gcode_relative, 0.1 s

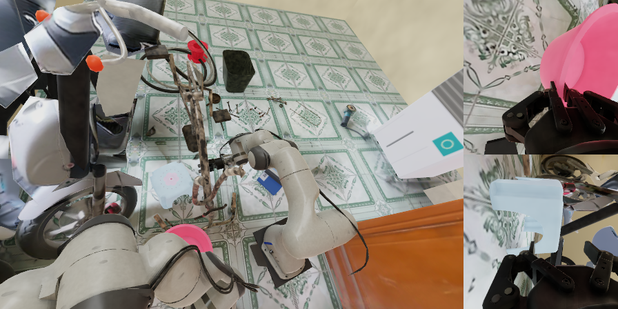R 542 -179 138, 5 100 -7, 0 7 100, 88. L -9 -3 228, 46 13 -88, 85 22 48, 15. Camera 80 1 1229, 39 -34 -86, -38 -91 18

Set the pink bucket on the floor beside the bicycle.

T2 G91 G1 X-10.3 Y-7.1 Z-7.2 A0.0 B-0.1 C1.6 S0.0
